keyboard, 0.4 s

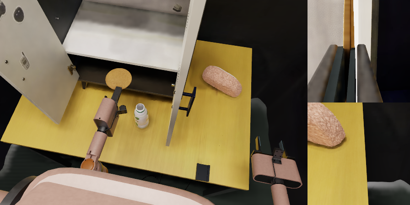R 430 855 227, 19 36 91, 98 -3 -20, 78. L -132 779 404, 25 8 97, 0 100 -8, 2. Camera 1132, 0 91 42, 100 0 0

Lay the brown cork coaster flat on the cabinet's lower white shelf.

R> x1 L> d4 r7 w20 i3 q2 x2
